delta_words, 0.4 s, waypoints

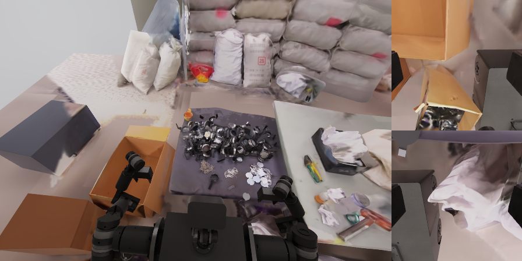R 464 1081 344, -1 100 -2, 100 0 -9, 86. L -354 1077 481, 0 100 -3, 100 -1 -8, 86. Camera 1214, 1 75 66, 100 -1 0

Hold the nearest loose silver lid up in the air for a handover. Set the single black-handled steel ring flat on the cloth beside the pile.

R left 12 down 10 away 13 cw 8 tipleft 1
